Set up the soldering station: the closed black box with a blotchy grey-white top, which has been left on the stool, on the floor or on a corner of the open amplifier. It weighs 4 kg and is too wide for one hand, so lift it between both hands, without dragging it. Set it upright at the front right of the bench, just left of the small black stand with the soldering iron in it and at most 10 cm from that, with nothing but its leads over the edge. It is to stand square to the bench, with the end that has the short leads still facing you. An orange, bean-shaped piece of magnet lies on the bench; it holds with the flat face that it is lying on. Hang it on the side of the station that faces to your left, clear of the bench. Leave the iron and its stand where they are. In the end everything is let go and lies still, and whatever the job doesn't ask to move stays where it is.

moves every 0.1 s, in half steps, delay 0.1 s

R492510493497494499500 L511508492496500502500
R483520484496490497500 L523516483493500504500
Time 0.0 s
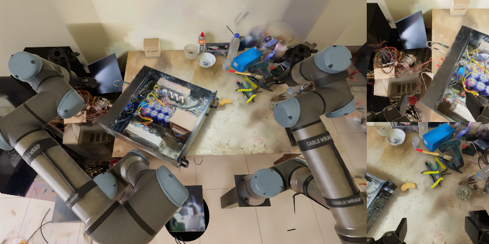C563 R601668383499589545600500502087 L395663377496587549600502506087

R462542468491478496500 L549536465484502508500
R446560454488468495500 L572552448478502514500
R425586436482452492500 L603572425473504517500
R410604421479442491500 L623586407468506521500
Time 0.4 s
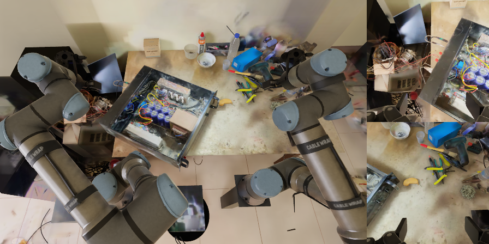C563 R596673379496591541599498512087 L401668372493590542600506505087

R400618411476434488500 L637596391469510523500
R395626402476428488500 L643602381469512523500
R393630398475424486500 L642608372472516524500
R393630394475422486500 L641612368476518524500
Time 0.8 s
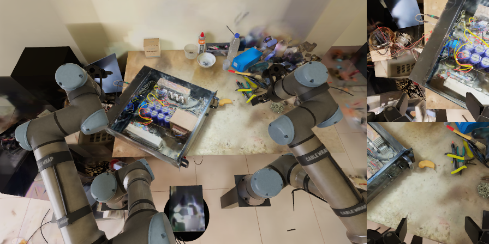C563 R586685369491594532593497536087 L416678361487594532599514500087

R394632391476422488500 L634616365481520524500
R395632388476420488500 L630618361484522522500
R396634386476420488500 L624622359491526521500
R397634383476418488500 L618624355494528519500
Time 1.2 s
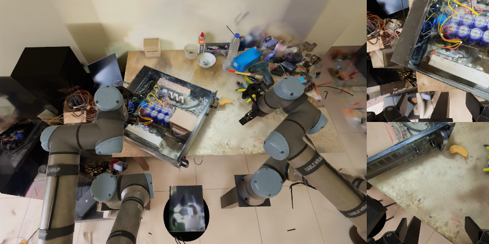C563 R573701357488598518577497564087 L433692345480595524597523491087

R399636379476416488500 L611628355500530516500
R399636375476416490500 L605632353503532514500
R402634371476416490500 L600634351507532510500
R404634367476416490500 L594638350510534506500
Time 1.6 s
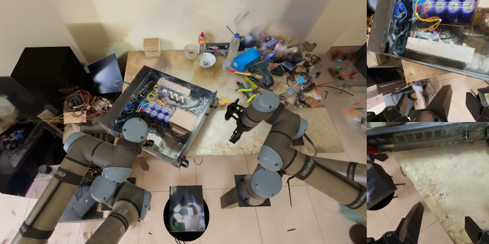C563 R560717342489599504550502587087 L448707328476594525593529478087

R410632365479416491500 L587640349512534501500
R414632360479416491500 L582642348512534498500
R418632360483414489500 L574644345512534493500
R424632357484412488500 L569646341511532492500
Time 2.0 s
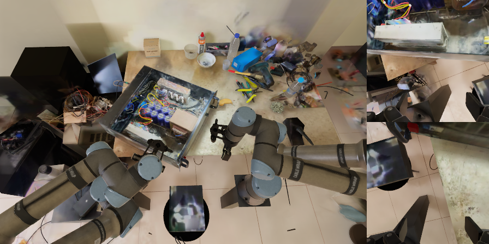C563 R548733327494599492517509598087 L459724310479592533589532467087

R428632357489410488500 L562646340511532487500
R431634358492410489500 L557648338510530485500
R435634362496410488500 L549646342509528484500
R438632367501410488500 L543644348508526482500
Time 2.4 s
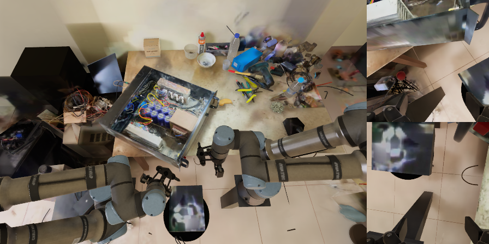C563 R538751308504599486477515596087 L468744289490591540585529455087

R441634377502412492500 L541642356507524483500
R445634384504414495500 L537640362506522481500
R449632400504422498500 L534634373504520482500
R454630414501430502500 L532630381504518482500
